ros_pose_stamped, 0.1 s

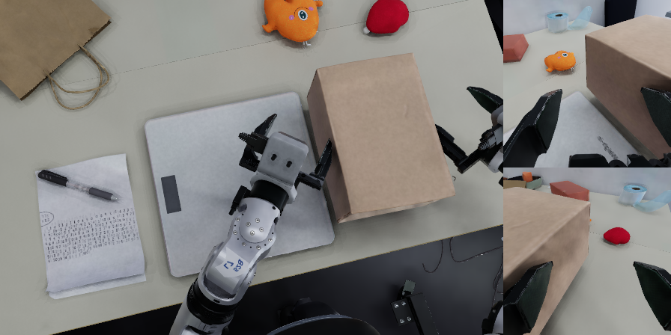R 323 -307 133, 88 38 -28, 39 -92 -2, 80. L 339 -84 137, 74 -60 -29, -63 -78 0, 80. Camera 141 34 822, 24 -6 -97, -24 -97 0
right_pose: {position: {x: 0.3232, y: -0.3073, z: 0.1325}, orientation: {x: -0.786, y: -0.155, z: -0.585, w: 0.126}}
right_gripper: {position: 0.0802}
left_pose: {position: {x: 0.3394, y: -0.0842, z: 0.1367}, orientation: {x: 0.758, y: -0.267, z: 0.561, w: 0.199}}
left_gripper: {position: 0.0804}

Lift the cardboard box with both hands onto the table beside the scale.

right_pose: {position: {x: 0.3225, y: -0.3245, z: 0.1193}, orientation: {x: -0.781, y: -0.163, z: -0.589, w: 0.129}}
right_gripper: {position: 0.0818}
left_pose: {position: {x: 0.3327, y: -0.1129, z: 0.1209}, orientation: {x: 0.749, y: -0.279, z: 0.563, w: 0.212}}
left_gripper: {position: 0.0818}
